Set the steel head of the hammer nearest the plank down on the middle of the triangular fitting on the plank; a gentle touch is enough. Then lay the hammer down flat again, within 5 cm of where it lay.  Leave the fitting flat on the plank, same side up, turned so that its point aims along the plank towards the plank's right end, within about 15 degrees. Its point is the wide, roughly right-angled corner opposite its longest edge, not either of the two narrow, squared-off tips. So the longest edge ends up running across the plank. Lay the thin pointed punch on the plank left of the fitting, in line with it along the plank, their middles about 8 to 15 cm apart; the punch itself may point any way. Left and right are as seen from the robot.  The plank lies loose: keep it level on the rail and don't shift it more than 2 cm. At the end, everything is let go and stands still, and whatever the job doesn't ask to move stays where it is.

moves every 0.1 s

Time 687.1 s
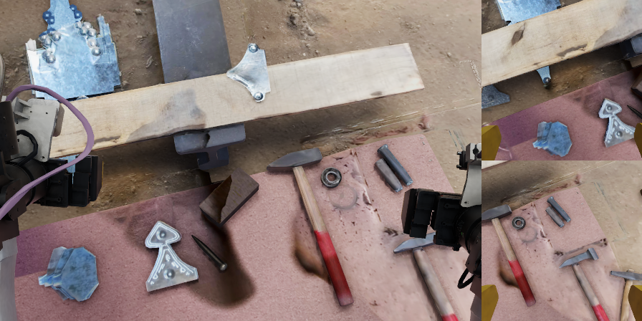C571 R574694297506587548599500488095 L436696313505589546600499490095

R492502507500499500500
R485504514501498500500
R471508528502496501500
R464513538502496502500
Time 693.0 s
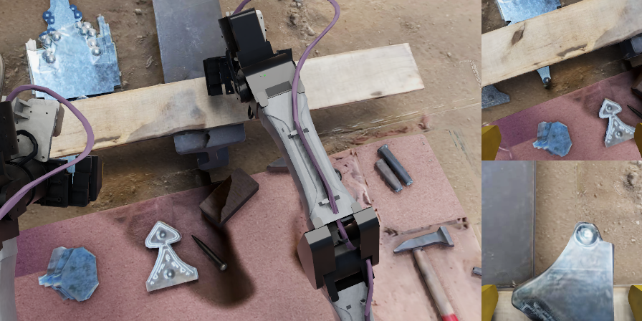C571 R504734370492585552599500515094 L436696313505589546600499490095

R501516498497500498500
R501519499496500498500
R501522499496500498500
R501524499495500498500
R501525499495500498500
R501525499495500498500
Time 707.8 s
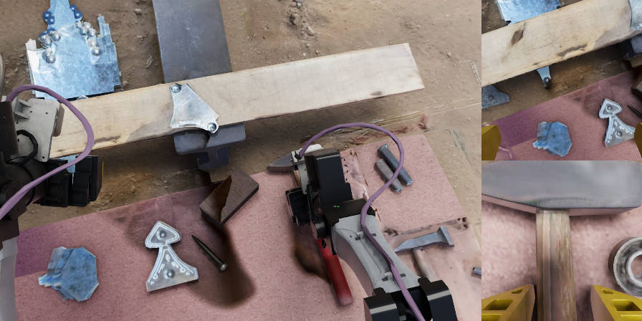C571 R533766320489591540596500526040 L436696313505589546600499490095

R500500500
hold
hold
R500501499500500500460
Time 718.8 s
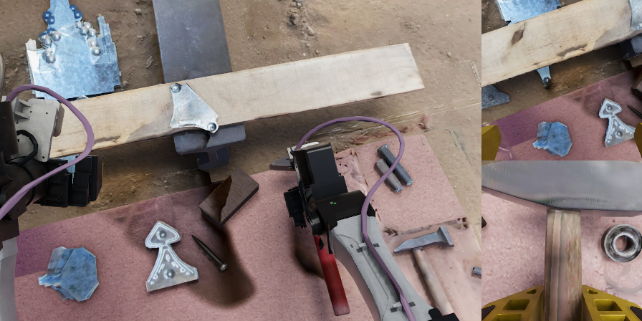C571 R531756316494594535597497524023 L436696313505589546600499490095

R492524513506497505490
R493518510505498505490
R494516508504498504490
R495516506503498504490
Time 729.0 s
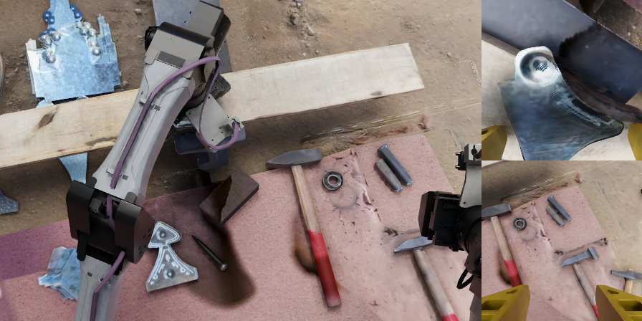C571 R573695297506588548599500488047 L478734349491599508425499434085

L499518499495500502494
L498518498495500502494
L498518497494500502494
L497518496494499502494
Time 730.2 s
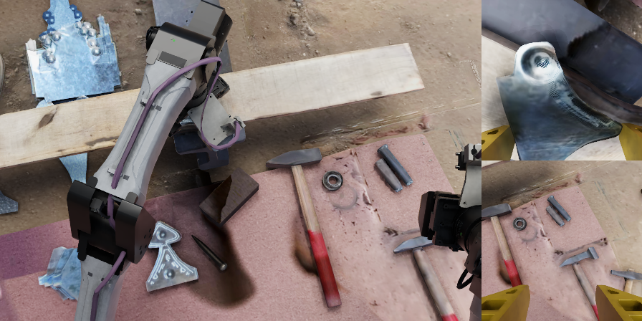C571 R573695297506588548599500488047 L479734349492599509425500434074

L496518495494500502500
L496518495494500502500
L496518495494499502500
L496518495494499502500
L496518495494499502500
L496509495496500501500
L496501495498500501500
L497484495503499499500
L497467495507498497500
L501454494511483492500
L504443494515467487500
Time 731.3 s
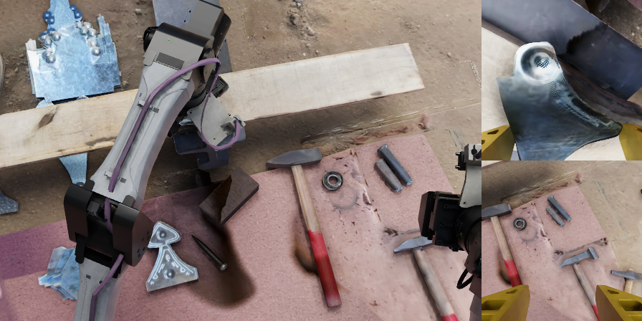C571 R573695297506588548599500488047 L479731349493599512430504429074

L507449494514451483500
L510460495511441480500
L512474496506435478500
L515483497503432477500
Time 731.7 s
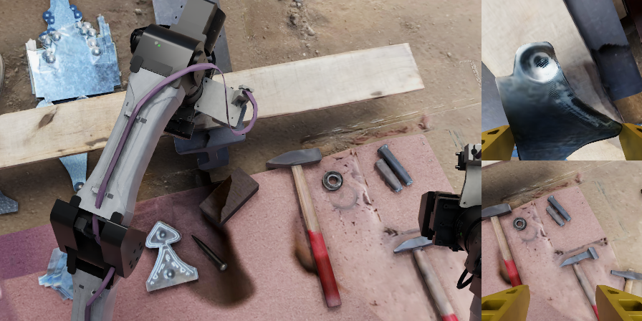C571 R573695297506588548599500488047 L480723348498598518477517404074

L516485498502431477500
L517484500501430477500
L518485503501430477500
L519488505500429477500
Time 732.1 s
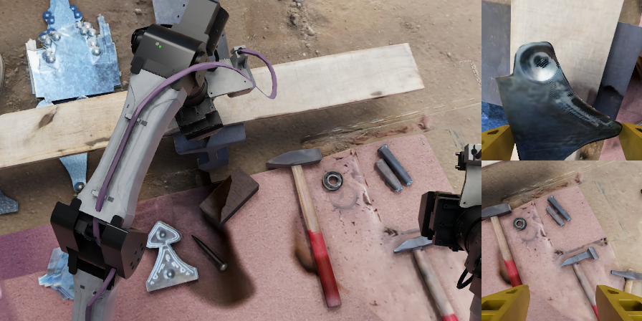C571 R573695297506588548599500488047 L483721347504598518543515411074

L519495507497429477500
L520499510495430477500
L521500512494430477500
L520500511493430478500
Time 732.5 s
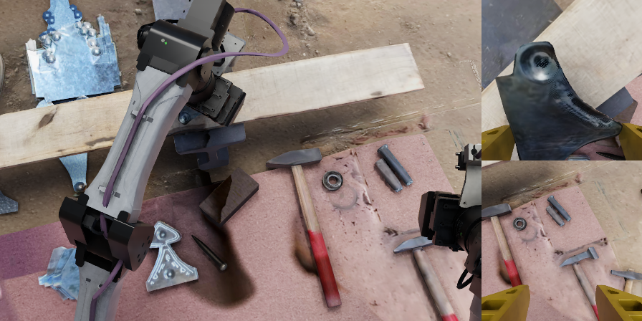C571 R573695297506588548599500488047 L488721349510598518590499457074

L518499508493437480500
L516497506493445482500
L512496504495459486500
L509496505497470490500
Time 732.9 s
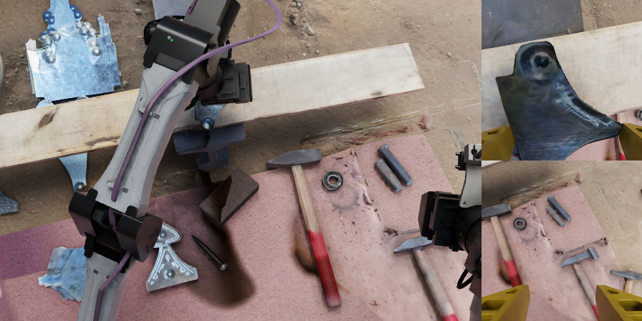C571 R573695297506588548599500488047 L491722351514598517599485507074

L506497503498481493500
L505496503500489495500
L504497502500494497500
L504497502501497498500
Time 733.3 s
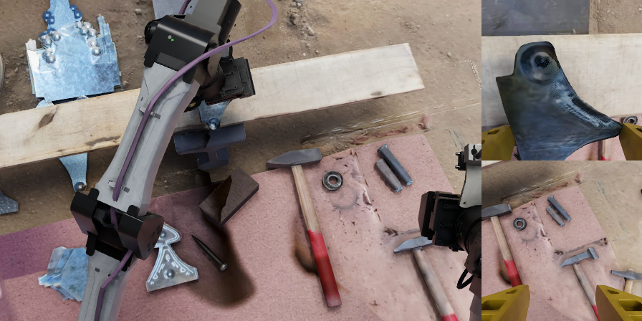C571 R573695297506588548599500488047 L492722351515597517597482518074

L503497502501498498500
L503497502
L503497502
L503497502
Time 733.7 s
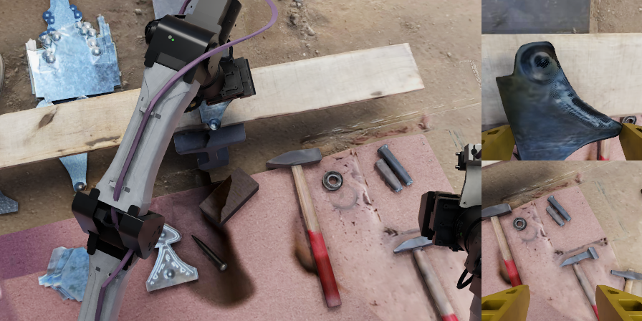C571 R573695297506588548599500488047 L492722351515598516597482519074

L503497503
L503497503
L503497503
L503497504502499498500
L503497503
L503497503
L503497503
L503495504503499498500
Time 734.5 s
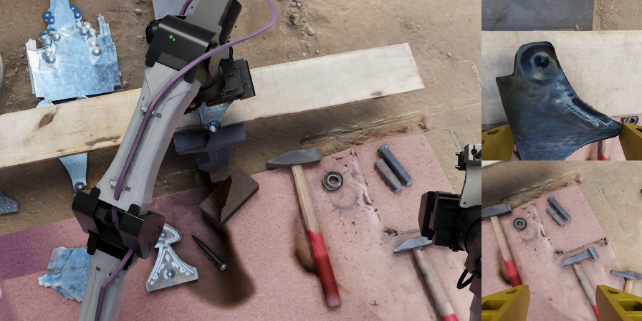C571 R573695297506588548599500488047 L492723350514598515597483519074

L504493505504499498500
L504493505504499498500
L503493505504499498500
L503493505504499498500
L503493505504499498500
L503492505504499498500
L503492505504499498500
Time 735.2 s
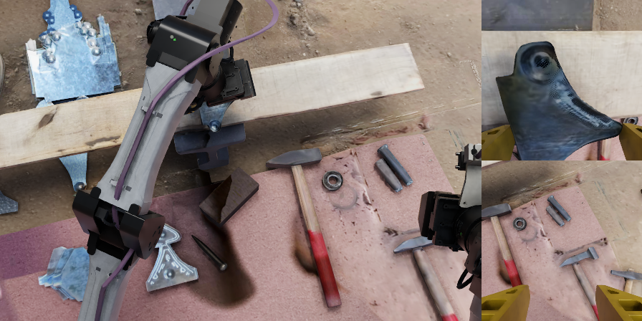C571 R573695297506588548599500488047 L492723350515598515596483520074

L503492504504500498500
L503492504504500498500
L503495505503500498500
L503497505
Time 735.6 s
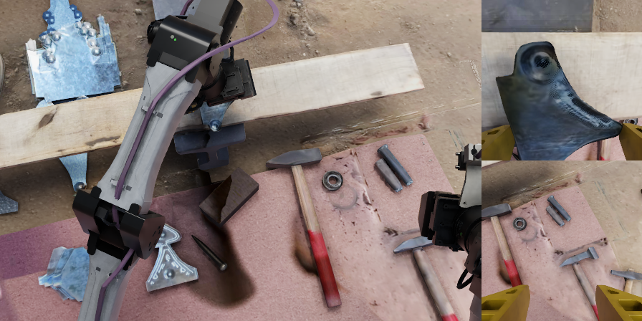C571 R573695297506588548599500488047 L492723351515598515596482520074

L503499505502500499500
L504502506
L504504506501500499500
L504507506
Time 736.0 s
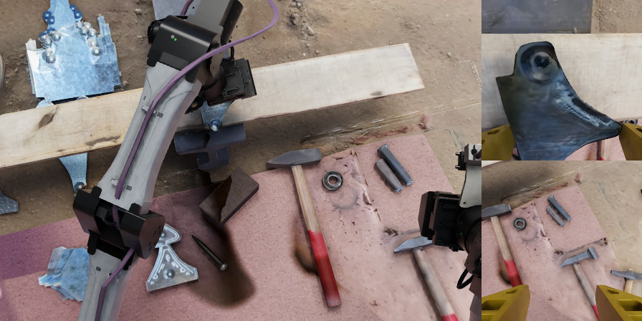C571 R573695297506588548599500488047 L492724351515598515596482520074

L504509507500499499500
L504510507499499500500
L503509506
L502510504
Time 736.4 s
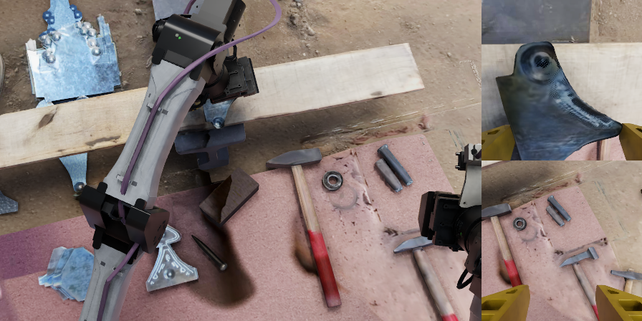C571 R573695297506588548599500488047 L493727353514598514596483520074

L500510499497500501500
L502503502
L503497504
L500500500500500500500
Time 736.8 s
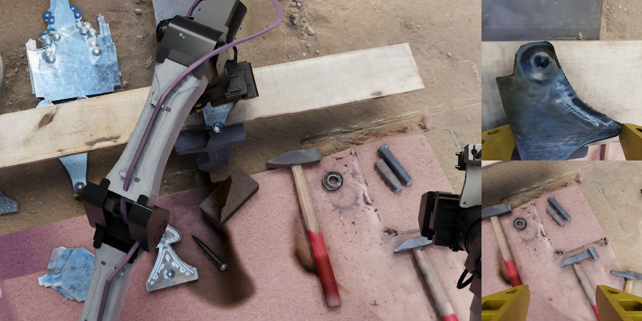C571 R573695297506588548599500488047 L493731352513599511597485521074

L500500500
L501490503503500499500
L501494502
hold
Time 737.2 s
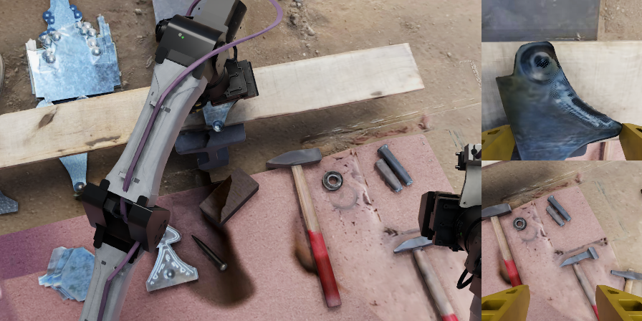C571 R573695297506588548599500488047 L493729352514598513597484521074

L500503500
L500503500499500500522
L500503500499500500522
L500503500499500500513
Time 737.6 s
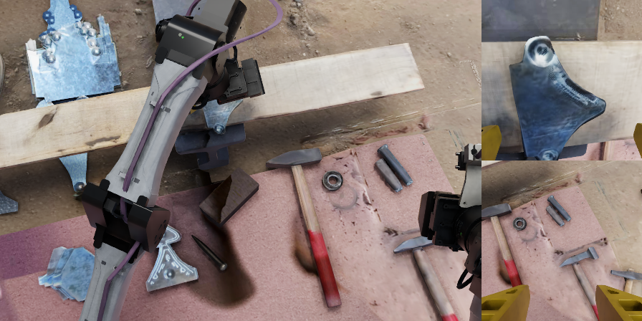C571 R573695297506588548599500488047 L493729352514598513597484521094

L500503499
L500503499
L500502500
L500488500503500499500
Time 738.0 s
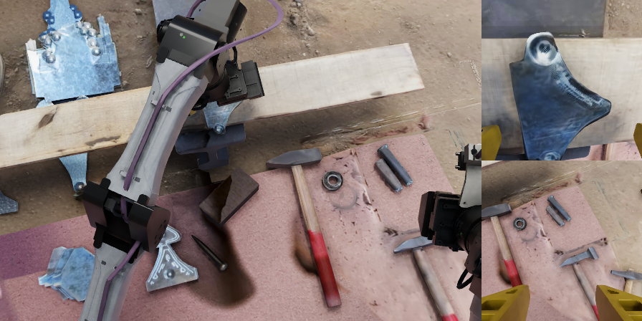C571 R573695297506588548599500488047 L493730352513599511597485521094

L500477499506500498500
L498465487509498497500
L498450475512495496500
L500452456513489498500
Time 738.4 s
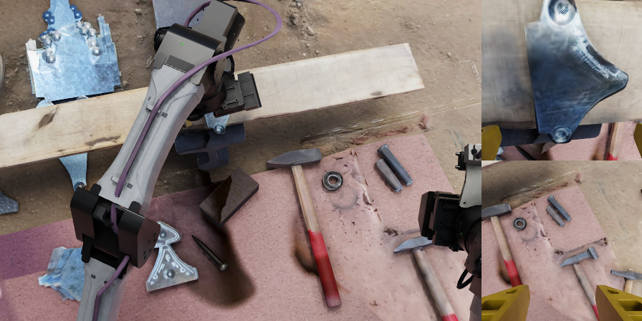C571 R573695297506588548599500488047 L491727344512599509596486523094

L504460449515484500500
L503488442510479503500
L502508444506476505500
L500519447505473507500
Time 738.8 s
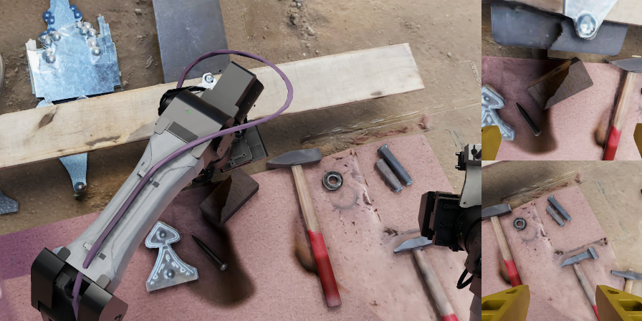C571 R573695297506588548599500488047 L492725320504599513593491535094

L499520447505472508500
L497517446506471508500
L498516443507471507500
L496525447508472507500
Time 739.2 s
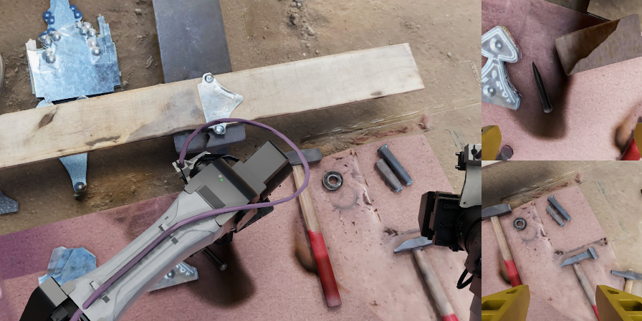C571 R573695297506588548599500488047 L493735298490599512584501554094

L495534451507474506500
L495539471507479504500
L497538488508483501500
L500526504509488498500
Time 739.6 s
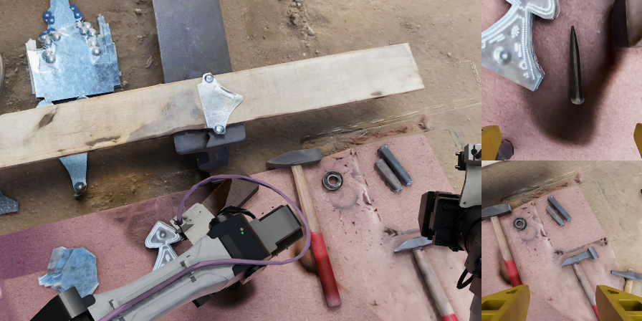C571 R573695297506588548599500488047 L490749285481598511574506567094

L502518508508493498500
L503508509506496499500
L501504507504498500500
L498502505503499501500
